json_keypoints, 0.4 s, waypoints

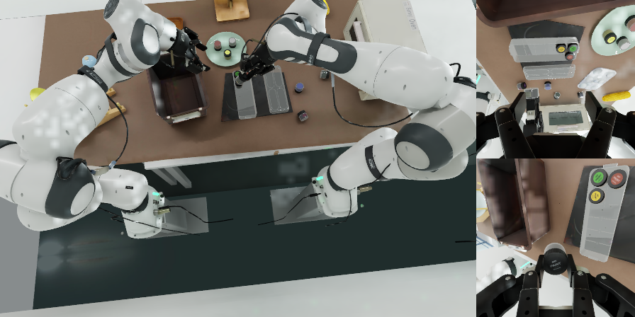R 354 -65 215, -5 57 -82, 6 -82 -57, 33. L 401 65 266, 8 -59 -80, 100 4 7, 77. Camera -209 7 1086, 28 -2 -96, -10 -99 -1
{"right": {"points": [361.0, -134.1, 312.9, 353.0, -43.8, 229.9, 356.0, -87.2, 199.4]}, "left": {"points": [390.7, 135.6, 363.0, 449.0, 67.0, 270.0, 352.7, 63.0, 262.9]}}

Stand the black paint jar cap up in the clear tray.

{"right": {"points": [383.1, -113.6, 280.1, 378.5, -57.5, 173.6, 379.5, -75.9, 165.8]}, "left": {"points": [453.0, 161.1, 349.3, 506.4, 95.2, 251.7, 410.3, 101.2, 243.0]}}
